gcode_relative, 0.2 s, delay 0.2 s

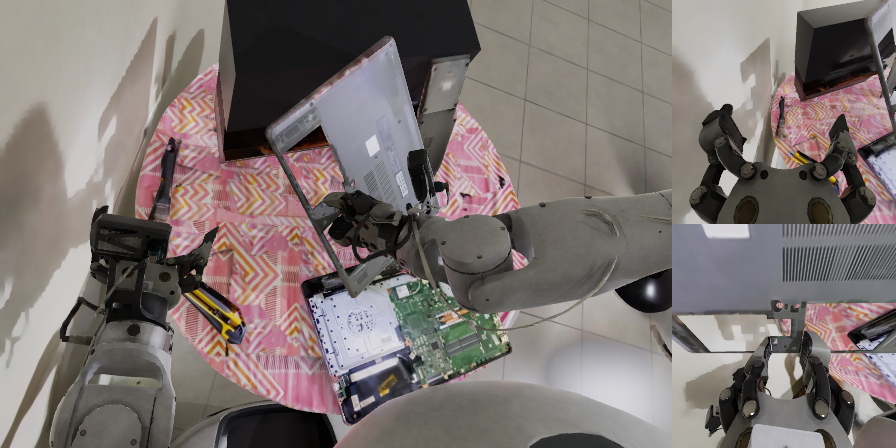R 392 6 189, 55 45 -70, -49 -50 -71, 41. L 362 247 234, 96 -14 -24, -15 -99 -3, 121. Camera 138 225 862, 31 -29 -90, -10 -96 28

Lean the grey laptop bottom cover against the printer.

T1 G91 G1 X15.5 Y11.2 Z4.8 A2.2 B-2.7 C-3.7 S0.0
